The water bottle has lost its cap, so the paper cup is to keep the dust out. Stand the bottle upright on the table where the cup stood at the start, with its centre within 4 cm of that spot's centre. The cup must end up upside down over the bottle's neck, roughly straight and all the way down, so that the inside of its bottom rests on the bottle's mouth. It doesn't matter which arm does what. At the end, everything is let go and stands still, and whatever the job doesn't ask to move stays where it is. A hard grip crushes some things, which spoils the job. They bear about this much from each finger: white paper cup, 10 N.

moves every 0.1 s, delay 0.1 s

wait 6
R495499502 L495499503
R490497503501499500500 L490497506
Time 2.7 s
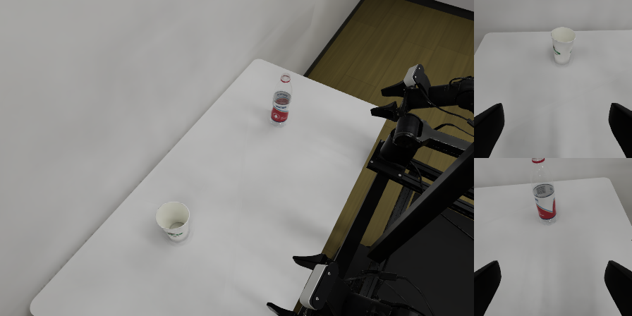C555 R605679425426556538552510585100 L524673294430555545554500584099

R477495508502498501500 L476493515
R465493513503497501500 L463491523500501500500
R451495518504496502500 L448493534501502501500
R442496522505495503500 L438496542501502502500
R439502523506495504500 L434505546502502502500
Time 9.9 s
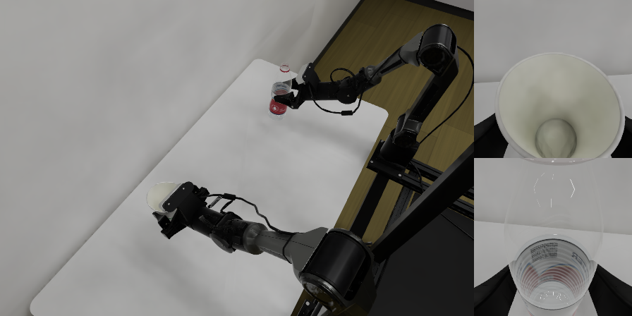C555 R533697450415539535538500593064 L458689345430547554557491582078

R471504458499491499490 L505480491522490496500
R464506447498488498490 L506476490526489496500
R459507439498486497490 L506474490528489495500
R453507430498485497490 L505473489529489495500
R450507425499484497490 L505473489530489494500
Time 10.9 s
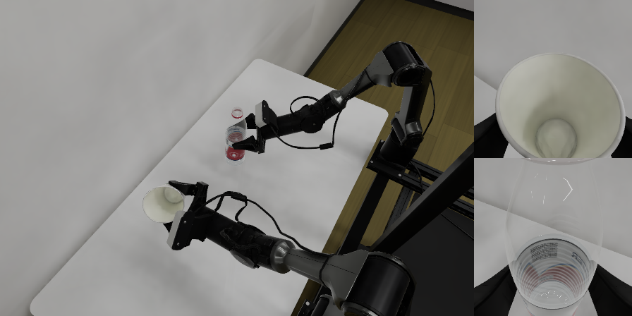C555 R495696396408538496496502600064 L461668337418518554527428564078

R449507421500483497490 L507474488530490494500
R451506422501483497490 L507475488530491494500
R453505423501483497490 L506475488530491493500
R459507431501485498490 L506476488530491493500
R464508439502488498490 L506476488529491494500
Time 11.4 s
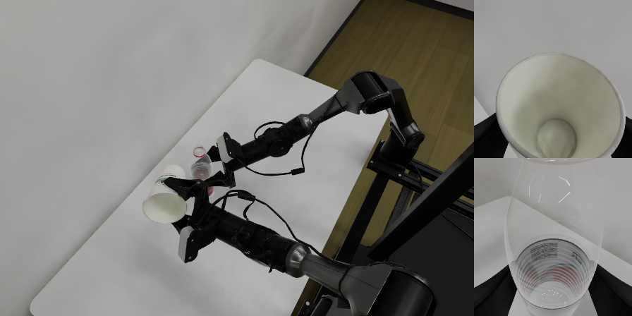C555 R472698365411539474473502596064 L464657333412505548512406532078

R472511451502492498490 L506475487529491494500
R477513459502494498490 L505474487529491494500
R484515470501496498490 L504476488526492495500
R489516478 L503479489523492496500
R494516487 L503484492517494498500
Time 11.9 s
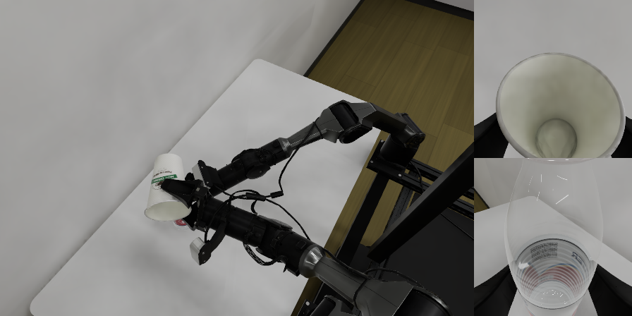C555 R462704349414540467464500593064 L466648328407496537502400495078

R498515494 L502489494512495498500
R500512497 L501493496507497499500
R501508497 L500496497503498500500
R501503498 L500498499
R501504498
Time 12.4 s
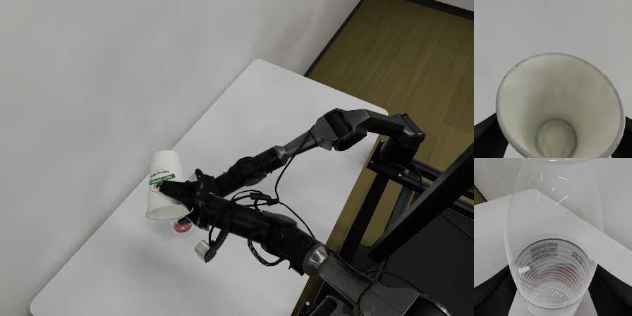C555 R461709348415540467464500593064 L467645327406494533500401484078

R501504498500499500530
R502504498500499500530
R504506499500499499520
R507515500501500495500
R516515504500500494500
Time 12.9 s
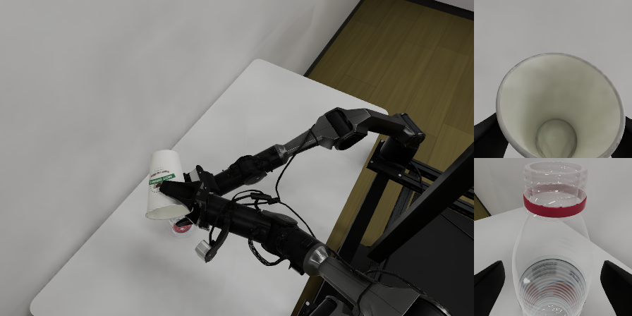C555 R459701347412532466464499593092 L467644327406493533501401484078

R525512507499501494500
R537495511491504496500
R545480514485506498500
R545471512476510498500 L501502502
R543468509469512496500 L502502503500501500500
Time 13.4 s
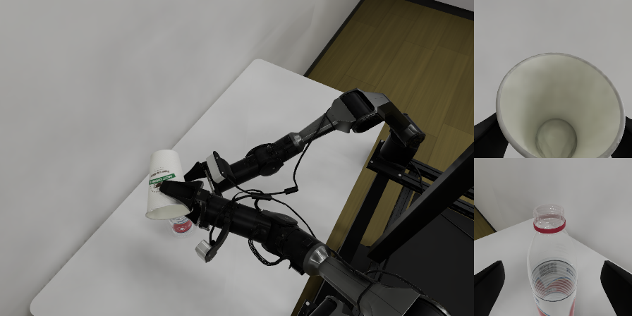C555 R472687352408522467469511594092 L467644327406493533502401484078

R536473506465513494500 L505502508500503500500
R532481504464513492500 L508504511500505499500
R528485503464513491500 L513505517500507499500
R527488503464512490500 L516506521500509499500
R527487502465512491490 L518507523499509499500
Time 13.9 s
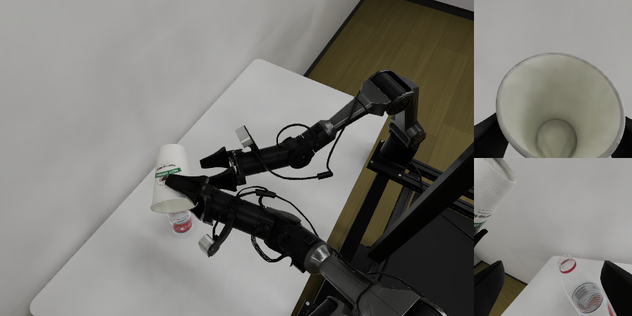C555 R483665354402504480486559580092 L470644332408493539500401483078

R526487502465511491490 L519507523499509500500
R526487500465510491495 L519507523499509500500
R525487500464510491500 L518508522499509500500
R523490498466509492500 L516508520499508499500
R521489496468508493500 L514509518499508499500
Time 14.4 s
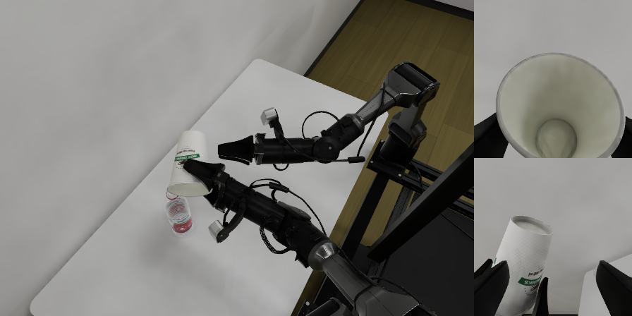C555 R494647357400498499498591541083 L478645341414492550499402483078

R515495494476505494500 L510508514498506500500
R510502492484502494500 L507508510498504500500
R504512491492499494500 L504508507498502500500
R501519488498496494500 L502507504
R499521487500495494500 L501507502
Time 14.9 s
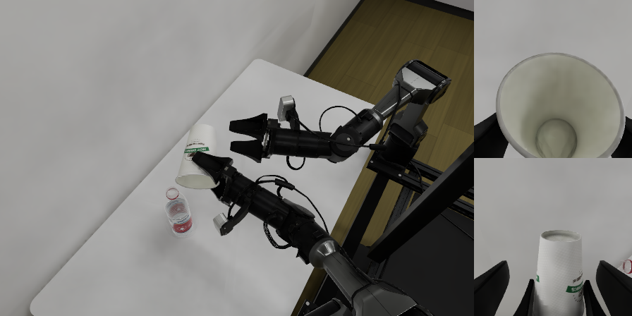C555 R498639359401498510500599517083 L481645345416492554498402483078

R498521486501495494500 L500507501
R498521486502495494500 L500507501
R498521486502494494500 L500507501
R498519487502495495500 L500505501
R498517489502496496500 L500503501
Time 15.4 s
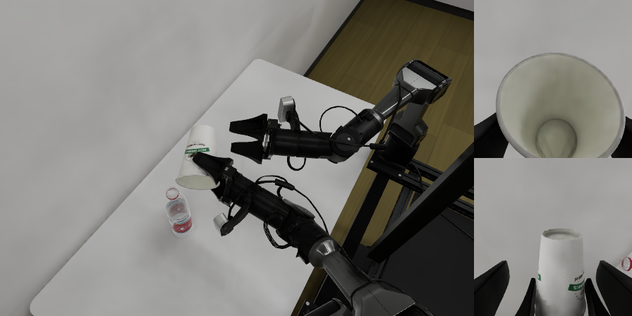C555 R498641358400501507502599516083 L481646345416493554498401484078

R499514493502498497500
R499510497502499498500
R500504499
hold
hold
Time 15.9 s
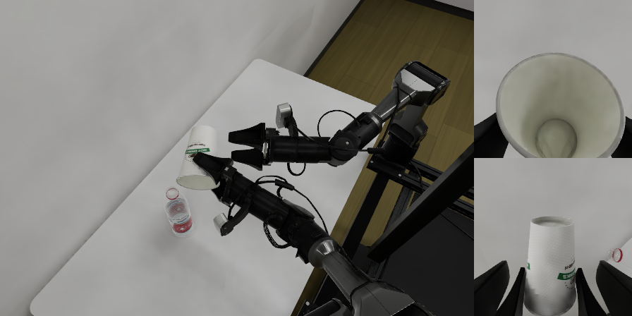C555 R498644356400503505504598518083 L481647345416493554498401484078

hold
R495500501
R491500501499500500500
R480499501497500500500
R470496503496500501500
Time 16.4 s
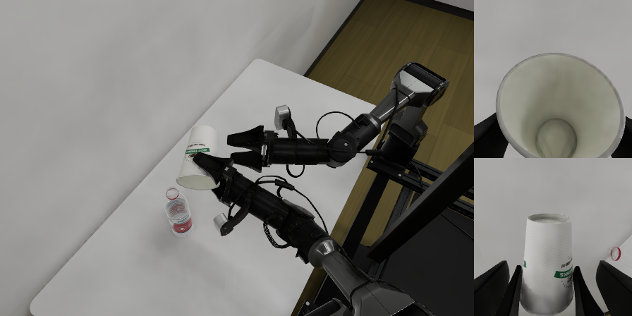C555 R496646354400504504505598518083 L481647345416493554498401484078

R464494506497501501495
R462495507498501501495
R470495505499500501495
R478496504499500501495
R488495504499500501495
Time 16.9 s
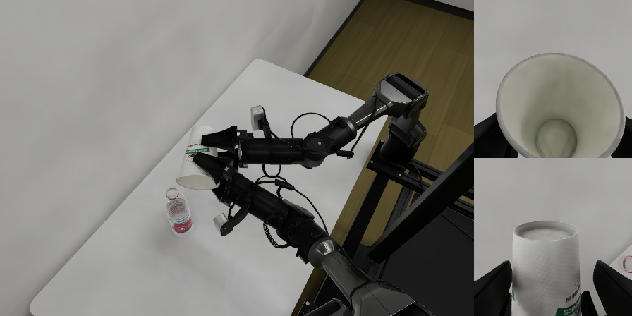C555 R483646355400504504505599516076 L481647345416493554498401484078

R494495504499501501495
R497495504499501501495
R497496504499501501495
R497497504499501500495
R497497504499501500495
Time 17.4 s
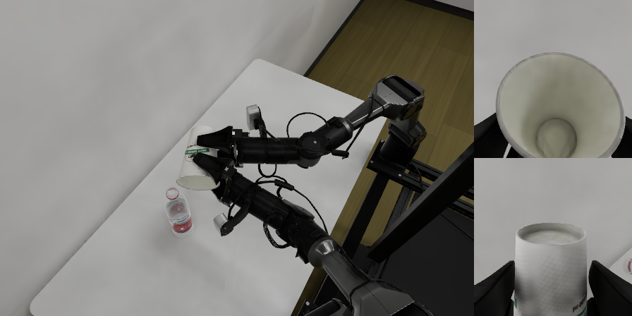C555 R482645355400504504504599515067 L481647345416493554498401484078

R498498504500501500495
R498498504500501500495
R499499504500501501495
R499499504500501501495
R499499503499501500508 L501499500500500500521
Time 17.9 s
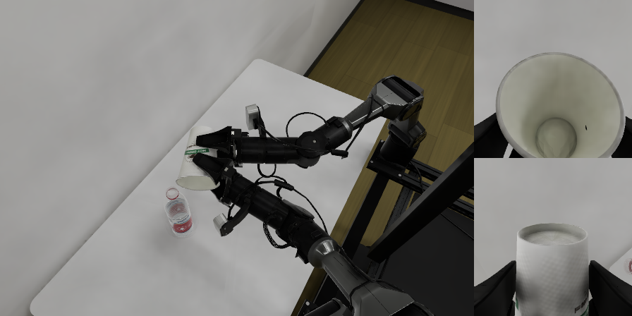C555 R482645355400504504505599515066 L481647345416493554498401484078

R499499503 L502499499500500500521
R500498501 L509500494500501500511
R502497497 L516501490
R503497496 L520501483500499500500
R502498497 L521500478499498502500
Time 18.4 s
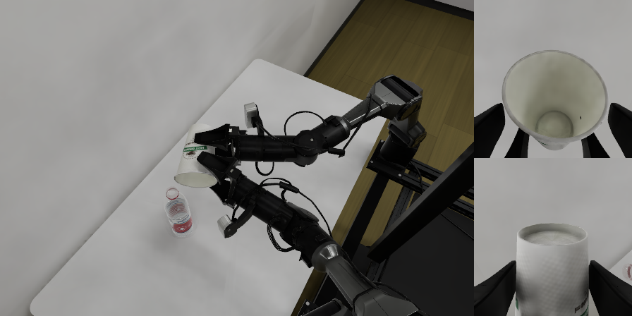C555 R481646357400504506505599515066 L485647343417494556498401485098

R502498498 L506496473493495506500
R501498499501499501500 L491493470488493509500
R498499497506498502500 L479492467481491512500
R495500496512497503500 L475493466474492514500
R490504494522494504500 L482494473469496515500
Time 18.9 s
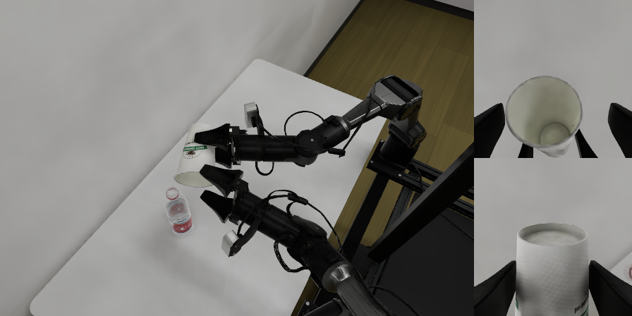C555 R481645357400502505503598518066 L481645331413492548511401504098

R485509491531492505500 L490496481466499515500
R480512490537490506500 L500499492464504515500
R479514491539490506500 L505501498463506514500
R479513491540490507500 L508505498462507513500
R480510491539490507500 L509508496461506513500
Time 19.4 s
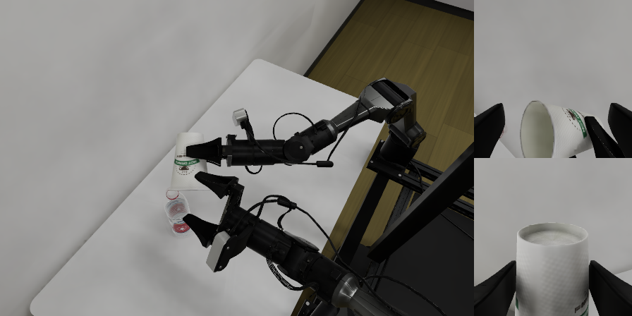C555 R474648353401495491491580559066 L479645326416500554531419549098

R480509491540490507500 L508511490460505512500
R480510491540490507500 L507514486460504511500
R480511492540490507500 L506516480459502510500
R480512493540490507500 L505519476458501509500
R481512493538492506500 L504518472461500507500
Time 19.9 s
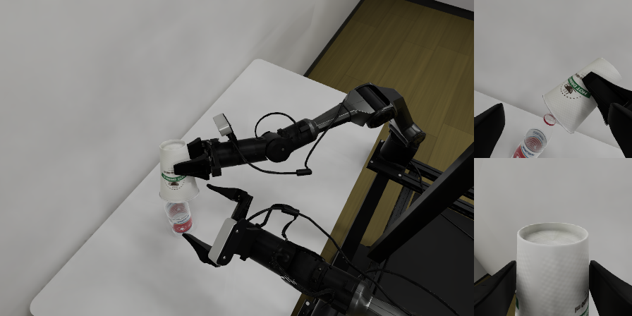C555 R466652349404494472472536589066 L482652320418520553544464582098

R482512494536494505500 L504517471464499505500
R487510497527496503500 L503511476473499503500
R490509499520498502500 L503507482481499502500
R494506501510500500500 L502501490491499502500
R496505503504500499500 L501498495497499501500
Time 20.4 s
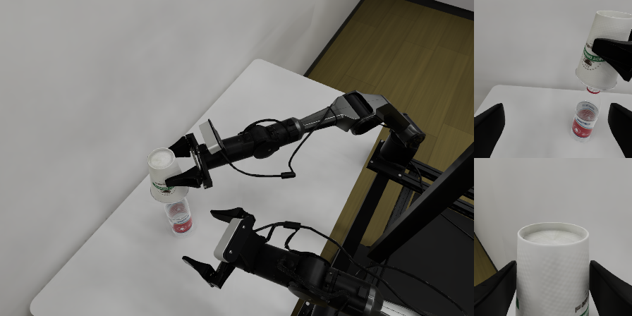C555 R461655347407500464464501593066 L483659311416534543546500589098

R497504504 L501496497
R498503504 L501496498
R498502504 L501496498
R498503504 L501495499
R498502504 L501496499
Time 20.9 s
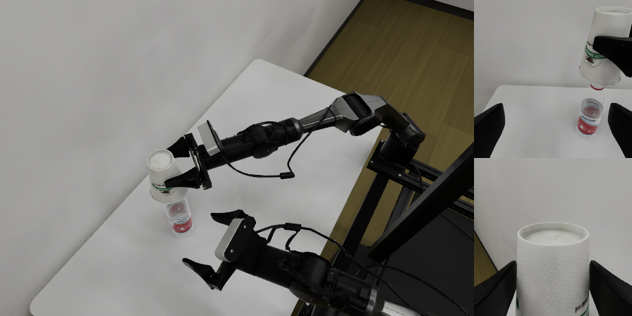C555 R461655347407501464464501593066 L483658311416534542545501589098

R499502503 L501498500
L500499500
hold
hold
hold
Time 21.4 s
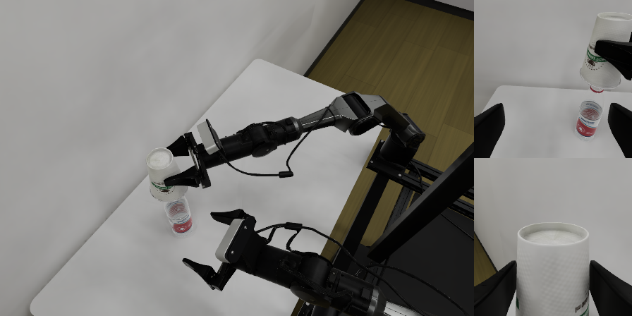C555 R460655348407502464464501593066 L483657311416533542545500590098

hold
R500505500
R500509499
R500521500501500501500
R500530500
